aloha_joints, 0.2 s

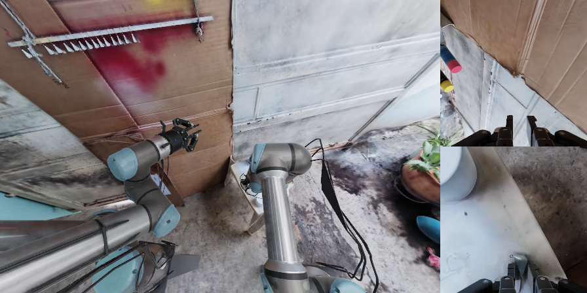R joints 95 -7 90 -170 -85 2, 543 -106 19, -6 8 -99, -4 100 9, 20. L joints 52 -103 147 -199 -80 47, 478 164 749, 82 -41 -41, 56 42 71, 20. Camera 72 -6 1214, 57 11 -81, 12 -99 -6
[0.914, -1.806, 2.574, -3.480, -1.391, 0.817, 0.23, 1.649, -0.123, 1.564, -2.962, -1.481, 0.035, 0.23]

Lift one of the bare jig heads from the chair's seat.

[0.883, -1.699, 2.610, -3.661, -1.366, 0.885, 0.23, 1.649, -0.123, 1.563, -2.962, -1.481, 0.035, 0.00]
